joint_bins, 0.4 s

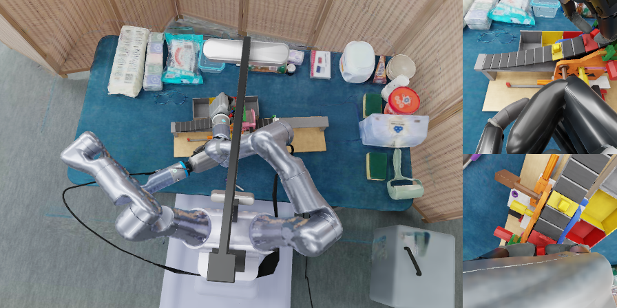R joints 126 -90 10 -86 51 62 -97, 416 39 167, -1 -36 -93, 82 53 -21, 15, tips -10 102 113, -23 124 133, -28 81 85, -45 82 78, -63 85 73. L joints -43 -74 16 -122 89 68 113, 295 110 157, 70 10 -71, 15 -99 1, 25, tips -5 93 119, 14 120 146, 16 84 79, 34 89 74, 51 87 66. Camera -70 -10 1304, 29 3 -96, 9 -100 0

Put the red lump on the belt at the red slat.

131 132 131 129 135 128 121 62 127 127 130 128 130 129 128 128 128 128 128 128 128 128 128 128 128 128 128 128 128 128 74 128 128 128 128 128 128 128 128 128 128 128 128 128 128 128
